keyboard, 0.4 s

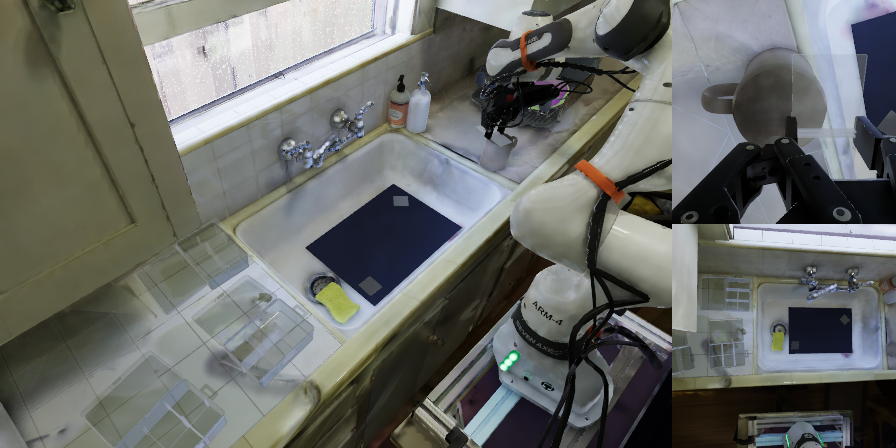R 473 740 1078, -2 100 1, -88 -1 -47, 46. Camera 868, 0 73 69, 100 0 0

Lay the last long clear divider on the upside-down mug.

> x40
